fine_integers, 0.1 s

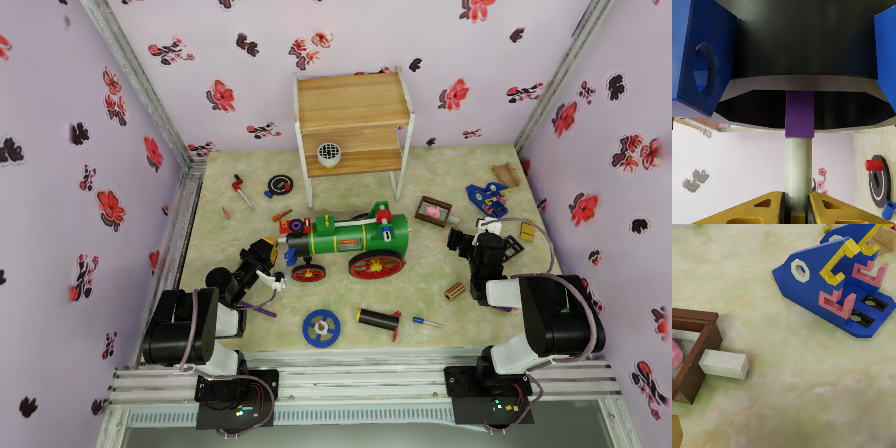R 375 -340 71, 88 -22 -43, -25 -97 -1, 93. L 320 217 151, 83 -56 1, 2 0 -100, 11. Camera -129 44 961, 53 1 -85, -1 -100 -2
37533,-33978,7078,25307,-3308,16042,9300,32035,21703,15134,-8492,16204,-16363,1066

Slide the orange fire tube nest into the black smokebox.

37543,-33986,7097,25299,-3311,16050,9300,31991,21631,14945,-8621,16304,-16311,0
